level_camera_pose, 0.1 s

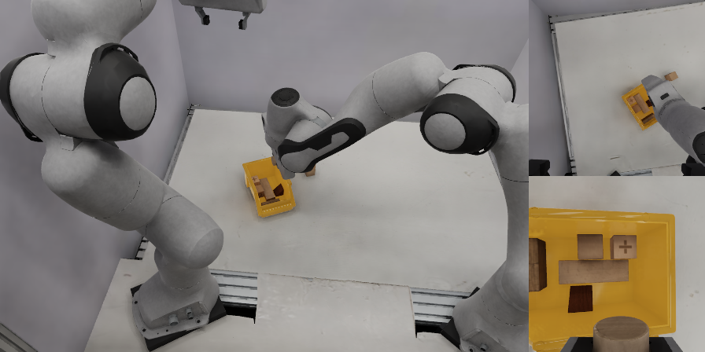R 37 858 847, -4 98 20, -30 -20 93, 29. L -96 431 876, 0 100 0, 97 -1 -26, 78. Camera 993, 0 74 67, 100 0 0
R509715462496598520470480593029 L476608469500600500597499474078

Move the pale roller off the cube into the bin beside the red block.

R522715460497600509469490594019
